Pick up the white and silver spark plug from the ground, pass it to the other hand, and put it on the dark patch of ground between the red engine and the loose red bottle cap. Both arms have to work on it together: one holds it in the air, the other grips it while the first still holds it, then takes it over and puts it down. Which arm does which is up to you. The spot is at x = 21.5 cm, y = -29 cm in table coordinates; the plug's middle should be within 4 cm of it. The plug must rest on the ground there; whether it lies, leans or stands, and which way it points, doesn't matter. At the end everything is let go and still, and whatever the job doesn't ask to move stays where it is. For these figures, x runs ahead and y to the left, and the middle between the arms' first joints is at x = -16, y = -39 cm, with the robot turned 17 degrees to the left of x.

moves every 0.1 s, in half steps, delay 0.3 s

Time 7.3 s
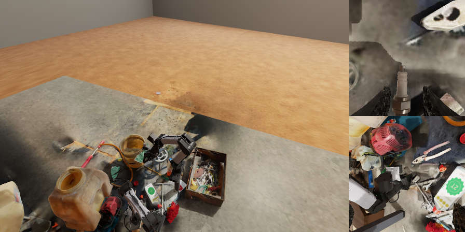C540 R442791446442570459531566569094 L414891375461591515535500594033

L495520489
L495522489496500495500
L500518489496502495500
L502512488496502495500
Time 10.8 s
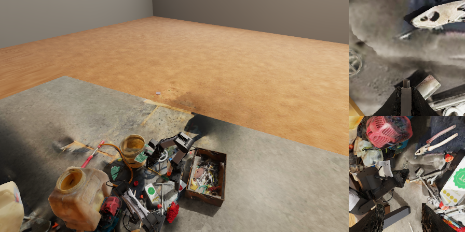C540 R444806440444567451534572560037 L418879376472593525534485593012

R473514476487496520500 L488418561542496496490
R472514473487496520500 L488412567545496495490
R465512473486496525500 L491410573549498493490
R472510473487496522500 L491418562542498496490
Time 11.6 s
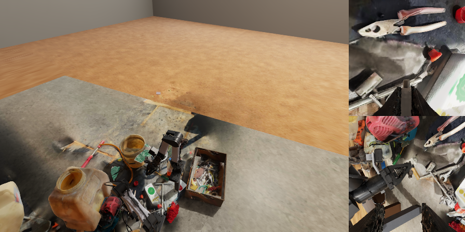C540 R443819432443558442533581548037 L419862389481583553529453583012

R456496470487498531500 L492402581552498494490
R463496474489496526500 L492410572546500496490
R463490472487496527500 L494406576546500496490
R453480476489496532500 L494406576546502496490
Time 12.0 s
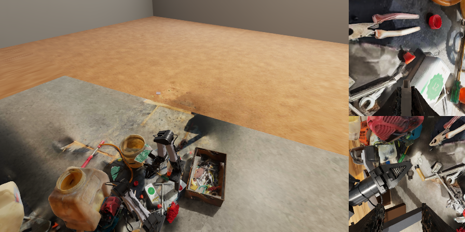C540 R441826427442553438532585542037 L419855396484574565523439576012

R460490471488496529500 L496404575547502498490
R461478479492496527500 L491416564539502501490
R455468486497496529500 L491418558536502503490
R458468487500496526500 L490422556535502505490
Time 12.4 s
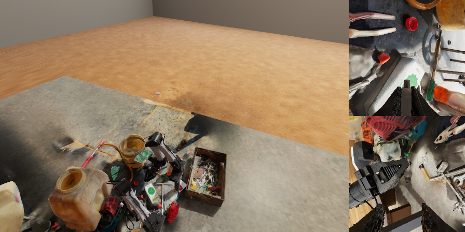C540 R440831423442548435533587536037 L420849402488565575517427566012

R469480482499496520500 L490422556535502505490
R478490483500498515500 L489422554533502506490
R478490489501500513500 L490426549531502507490
R475490493502500514500 L487428548531502507490
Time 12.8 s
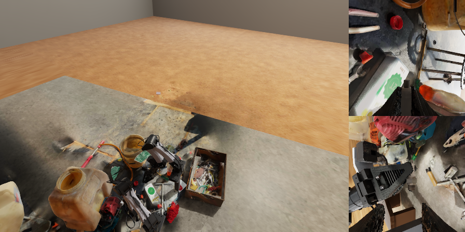C540 R435830420439543433526590534037 L421845406490560580514422560012

R474488493502500516500 L487428548532502509490
R477492492503500514500 L487430548530502510490
R480490493503500512500 L488434546528504510490
R481486497503500512500 L489440541523504510490
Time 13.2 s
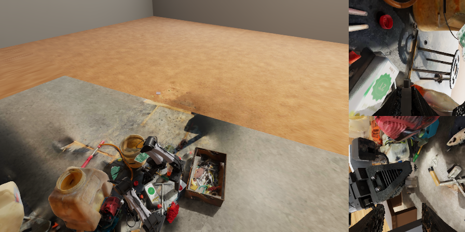C540 R434831419439542433526591533037 L421843408490555583511418556012

R485488500503500512500 L488444535522504511490
R487488499503500512500 L488446533522504511490
R487488499503500512500 L488446533520504511490
R487488501503500512500 L488448533520504511490
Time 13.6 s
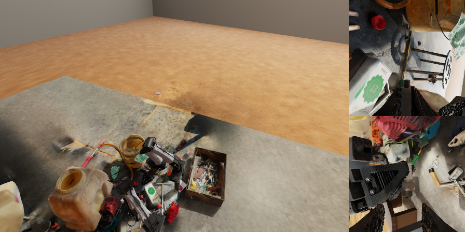C540 R433831418439542433526591533037 L421841410490553584510416554012

R489488500503500512500 L488452529518502512490
R491490499501500508500 L489460522515502511490
R496494500 L492474512509500507490
L494486507
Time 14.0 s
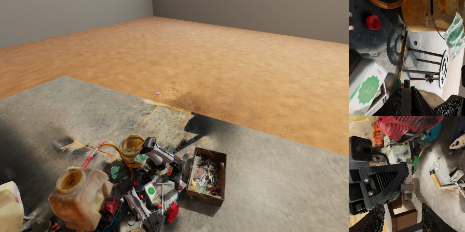C540 R432830418438540433523591534037 L420838412491549587512414549012

L497496503
L500500500
L501504497
L501504497
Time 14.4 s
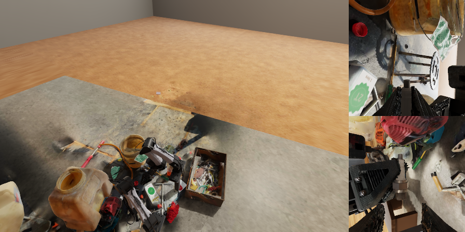C540 R432830418437540433522592534037 L419834414489544589515412545012

L501504497
L501504497
L501504497
L501504497
L501504497
L501504497
R500492500493500492500 L501502497500500485490
R499488498482500482500 L501502497502500469490
R497484499472502473500 L502500499504498455490
R498482496466502464500 L501500497504496447490
R504486498461502457500 L502502495505496442490
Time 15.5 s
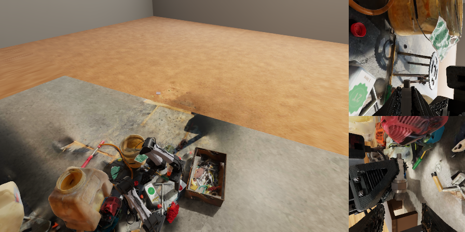C540 R432830418437539433522592533037 L420834414490544589514412545012

R509490496460502454500 L508504493503496438490
R511492495459504452500 L509504494503494438490
R512492493458504450500 L510502494503492438490
R510488494458504450500 L509500494503490438490
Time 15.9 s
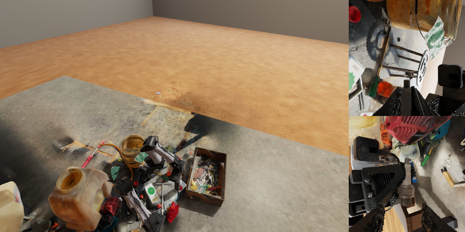C540 R429826418440536429534592519037 L419833415498541591491409541012

R507486495459506452500 L508502493502488436490
R507484495459508452500 L507504491502488436490
R509484494461508451500 L507506491500486437490
R507482495461510451500 L507506491500486437490
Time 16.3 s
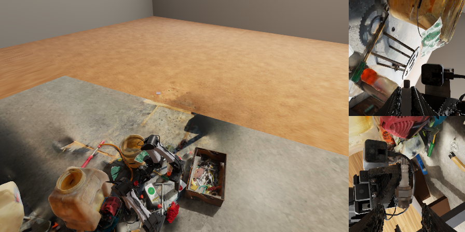C540 R428825418443535425550586502037 L420832415504538592466414537012

R503480497462510453500 L508508493499484438490
R504486498470508463500 L505510491498488453490
R506490498478504472500 L503512492498492468490
R508492499486500482500 L503514490499496481490
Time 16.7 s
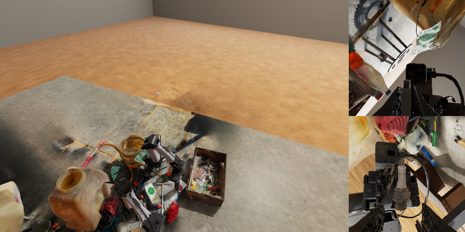C540 R428824417445533423565575486037 L420831415507536593441426533012

R506492500488498487500 L503514490499498487490
R506492500491498489500 L503514490498498490490
R506492500492498490500 L503516490499500492490
R508494499494498491500 L503516492499500492490
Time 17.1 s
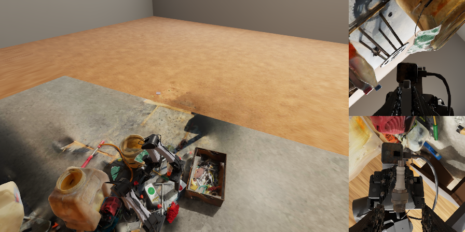C540 R428824417445533423569569480037 L421830415508535593434432531012

R507500497494498491500 L504512494
R509506496496498491500 L502504499
R506506498497500493500
R504504498
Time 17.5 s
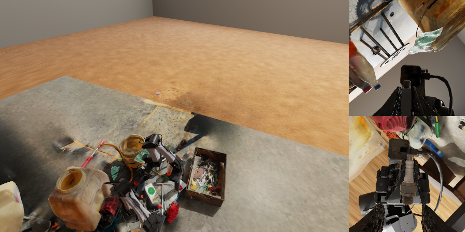C540 R428822418446531422570568479037 L421832414508535593431435531012

hold
hold
hold
R495504487503500501500
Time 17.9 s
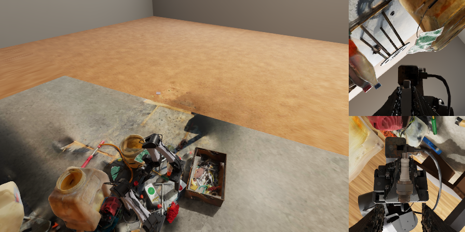C540 R429823417448532421573565478037 L421832414509535593431435531012

R491508478
R485508474504502505500
R487512479504502505500
R486516486504504505500
R484514492506506504500
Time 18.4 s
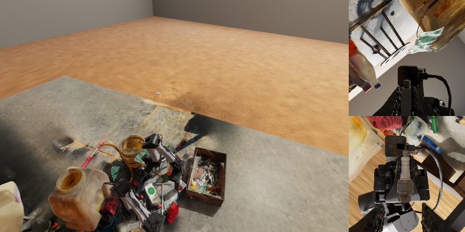C540 R428822415449531420573565478037 L421832414509535593431435531012

R480514489506506504500
R481516486505504502500
R481518486505504502500
R484518487505504502500
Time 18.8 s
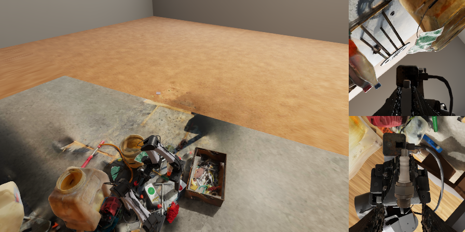C540 R427823413448531420573565478037 L421832414509535593431435531012

R488516492503504503500
R492514497503506503500
R493514499503506503500
R493512499505504502500
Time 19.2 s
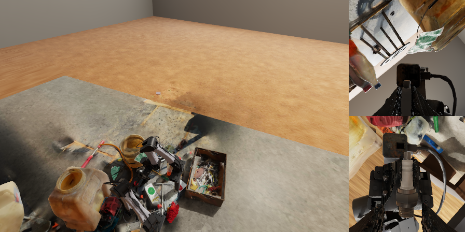C540 R426823411449531420573565479037 L421832414509535593431435531012

R495512498505504502500
R495512498
R497512499
R496508502
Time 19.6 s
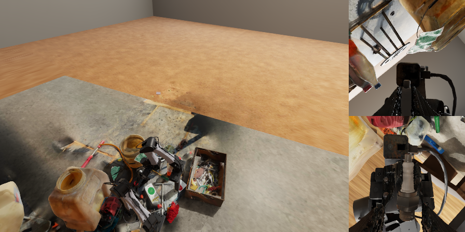C540 R425824411448531421572565478037 L421832414509535593431435531012

R496502502
hold
hold
hold
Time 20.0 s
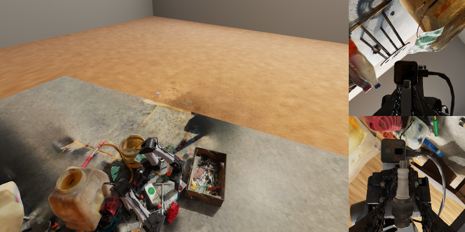C540 R425825410446533422572566478037 L421832414509535593431435531012

hold
R502500499499498498464
R502500499499498498464
R500498500500500500482
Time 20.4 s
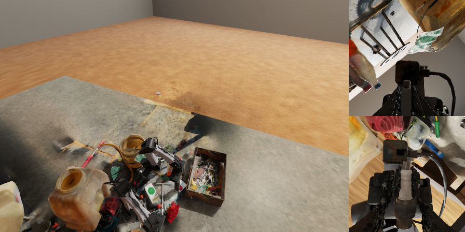C540 R425825410446532422571567478037 L421832414509535593431435531012

R500498500500500500482
R500498500500500500482
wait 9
L502500499498500501524
L502500499498500501524
L502502499498500501518
L499500498
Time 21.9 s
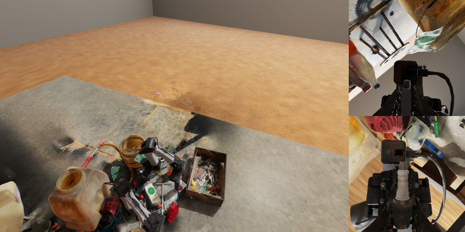C540 R425825410446533422572566478019 L421832414508535593431435530015

hold
hold
R491506521508502493490 L497488477
R483516539517504482490 L495480455
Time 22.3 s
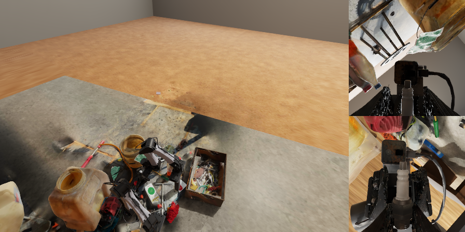C540 R425825410446533422572566478019 L421832414509535593431435531033

R464534545528506474490 L492466438
R453558543535510464490 L493456436
R459586532540510454490 L498450441505506502500
R469600525541512447490 L502452441507508501500
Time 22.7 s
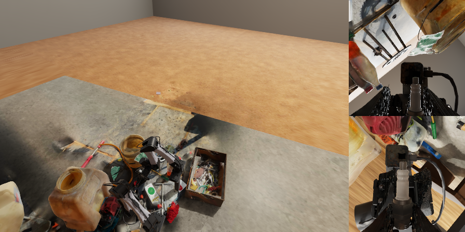C540 R421824413447538425574565481019 L420832408506537593429436531033

R475602519541510447490 L506452441506510500500
R476606516541510447490 L512454439505510496500
R484616519543512446490 L515452442504510494500
R496628521543512442490 L521450444503510492500
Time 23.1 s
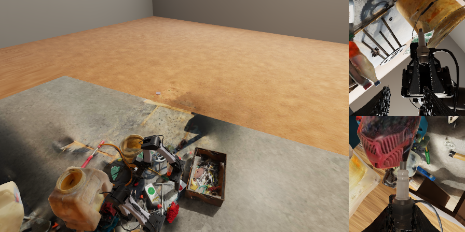C540 R411831417450557435581556486019 L417826399504537593431434529033

R504630520543514442490 L525466462503510490500
R505628522543514442490 L525480481504510490500
R512626523544516443490 L520488496505510491500
R517628526545516441490 L509486501507506495500
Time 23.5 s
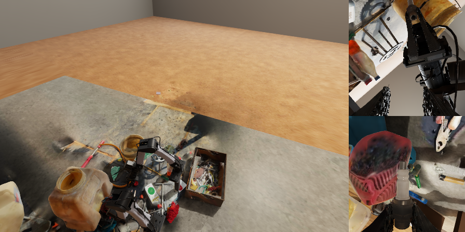C540 R400843417461578451591541493019 L416818389503537593432433529033

R528628526545518441490 L499484503507504497500
R537630528545518441490 L495482504508504499500
R549624530540516445490 L493484503506502500500
R556614531536514451490 L496488502
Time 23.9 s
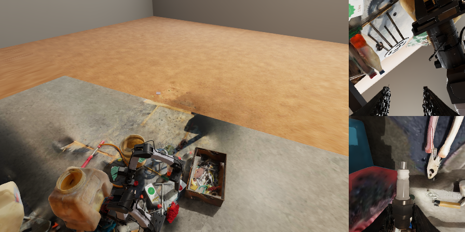C540 R393857417474591468597525495019 L419819389508537593431435532033

R560600532530512458490 L498492501
R559576528523510465490 L498494501
R555568525517508472490
R550564523513506478490
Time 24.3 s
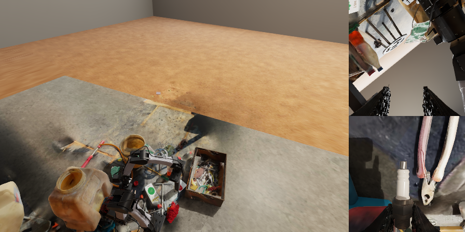C540 R392870417488598483599511492019 L418817389509535593431435531033

R547566520510506481490
R546564518510504481490
R542562518508504484490
R536558515509504485490
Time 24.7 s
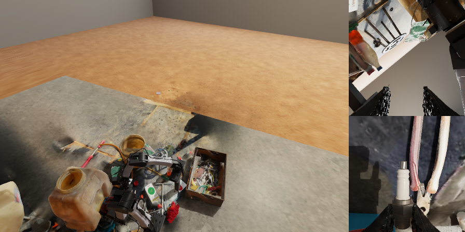C540 R394874418492599486599507491019 L418816389509534594431434531033

R536556515507504486490
R534558514507504486490
R534552514507504486490
R531546513508504488490
